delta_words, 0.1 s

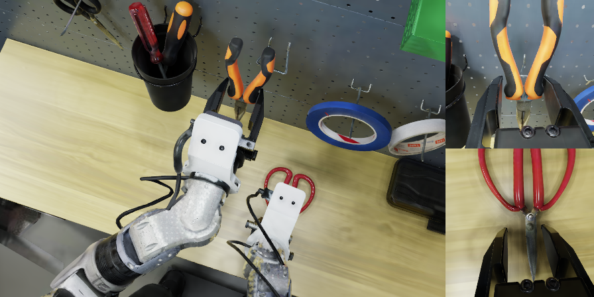R 87 952 103, 18 88 45, 94 -2 -34, 34. L 25 621 235, 32 12 94, 95 1 -32, 40. Camera 964, 0 97 25, 100 0 0

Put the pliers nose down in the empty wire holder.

R right 4 down 1 away 4 cw 1 close 1 L right 24 up 53 away 30 tipaway 14 ccw 1 tipright 5 close 40
